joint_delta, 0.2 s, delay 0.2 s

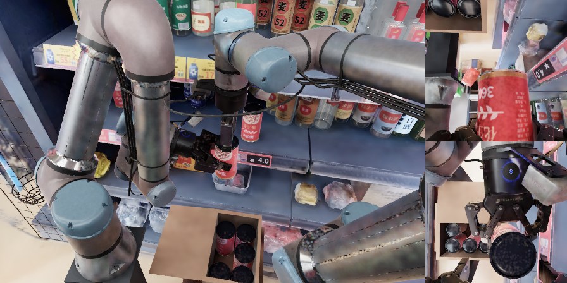R joints 121 -108 121 -103 -90 127, 230 -5 -127, 0 -1 -100, 100 -8 0, 88. L joints 45 -58 156 -249 -133 21, 244 -9 -213, -2 -94 -34, 100 -2 0, 66. Camera -328 -6 373, 74 6 -67, 8 -100 0

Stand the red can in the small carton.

R500500500499500500499 L492492507504496500459
